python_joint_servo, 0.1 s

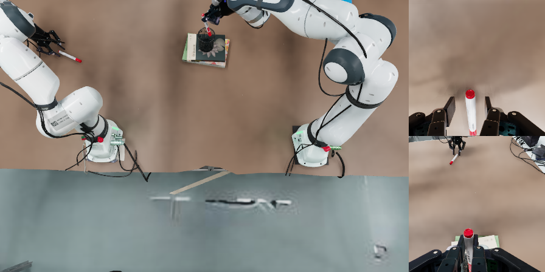R joints 48 14 -4 -112 61 150 -85, 481 20 283, 10 70 -71, 99 -15 -1, 14. L joints 39 40 -1 -98 -14 110 -19, 455 821 19, -21 -46 -86, 91 -41 0, 44. Camera -298 11 1268, 23 0 -97, 2 -100 0
right.servo_j([0.840, 0.246, -0.065, -1.953, 1.072, 2.622, -1.480])
right.gripper.move(0.014)
left.servo_j([0.674, 0.706, -0.010, -1.712, -0.236, 1.927, -0.339])
left.gripper.move(0.044)

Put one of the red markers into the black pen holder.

right.servo_j([0.827, 0.328, -0.035, -1.927, 1.158, 2.665, -1.569])
right.gripper.move(0.000)
left.servo_j([0.673, 0.708, -0.011, -1.718, -0.241, 1.939, -0.338])
